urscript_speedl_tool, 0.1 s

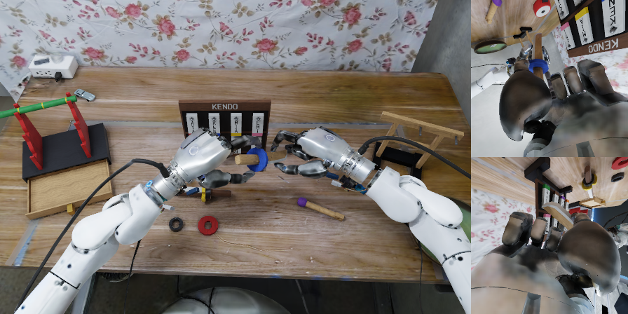R 96 693 484, -89 45 4, 21 48 -85, 24, tips 31 -142 244, 31 -176 244, 29 -143 144, 51 -138 138, 63 -148 117. L 36 644 444, 75 56 34, 23 -71 66, 49, tips -49 141 231, -47 203 231, -14 157 133, 6 160 130, 24 168 117. Camera 877, 0 82 57, 100 0 0

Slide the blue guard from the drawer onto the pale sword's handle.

speedl(in_tool([0.000, 0.000, 0.000, 0.00, 0.00, 0.00]), a=5) # right
rq_move(241) # right
set_thumb([0.000, 0.000, 0.000]) # right
set_index([0.000, 0.000, 0.000]) # right
set_middle([0.000, 0.000, 0.000]) # right
set_ring([0.000, 0.000, 0.000]) # right
set_little([0.000, 0.000, 0.000]) # right
speedl(in_tool([0.000, 0.000, 0.000, 0.00, 0.00, 0.00]), a=5) # left
rq_move(159) # left
set_thumb([0.000, 0.000, 0.000]) # left
set_index([0.000, 0.000, 0.000]) # left
set_middle([0.000, 0.000, 0.000]) # left
set_ring([0.000, 0.000, 0.000]) # left
set_little([0.000, 0.000, 0.000]) # left
